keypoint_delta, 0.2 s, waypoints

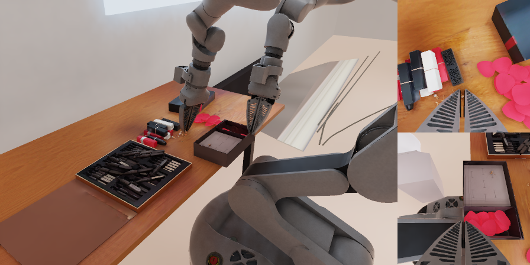R 177 467 857, -24 91 -34, -83 -1 56, 3. L -49 499 935, -23 97 10, 71 10 70, 6. Camera 516, 0 49 87, 100 0 0

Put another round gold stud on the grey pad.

R500500500496500503504500498 L502491499497500497503501503
